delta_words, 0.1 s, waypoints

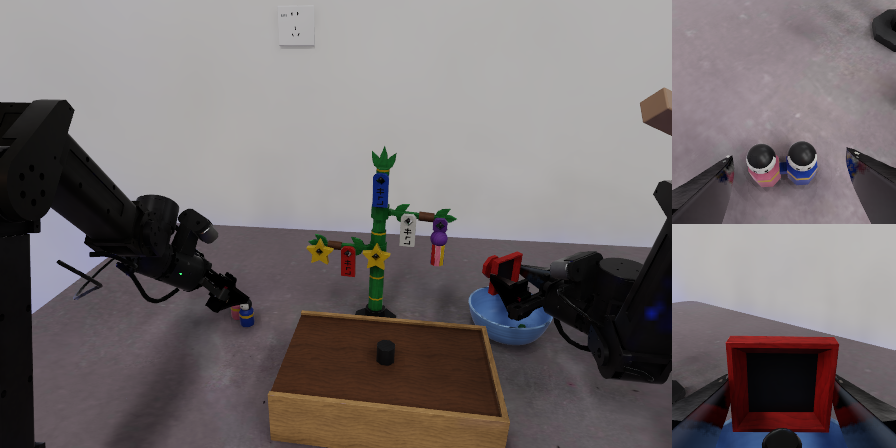R 288 367 679, -53 0 85, 85 -1 53, 62. L -180 406 693, 57 64 52, 66 2 -75, 68. Camera 478, 0 38 93, 100 0 0

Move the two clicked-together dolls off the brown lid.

R left 1 tipaway 0 close 10 L left 1 up 3 tipaway 0 open 1
